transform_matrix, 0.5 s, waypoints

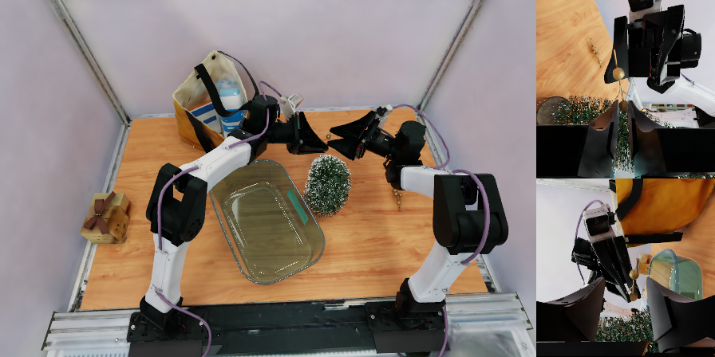R 425 -154 229, 56 83 1, 10 -5 -99, 55. L 402 -118 216, 12 -97 -23, -32 -26 91, 12. Camera -129 38 872, 55 0 -83, -4 -100 -2
right matrix: 0.823 0.098 0.560 0.425 -0.558 -0.050 0.829 -0.154 0.109 -0.994 0.013 0.229; gripper: 0.055
left matrix: 0.938 -0.325 0.121 0.402 0.035 -0.257 -0.966 -0.118 0.345 0.910 -0.230 0.216; gripper: 0.012

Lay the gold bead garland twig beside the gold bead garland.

right matrix: 0.826 0.074 0.559 0.435 -0.556 -0.060 0.829 -0.146 0.095 -0.995 -0.009 0.217; gripper: 0.056
left matrix: 0.937 -0.327 0.122 0.402 0.036 -0.257 -0.966 -0.118 0.347 0.909 -0.229 0.217; gripper: 0.000
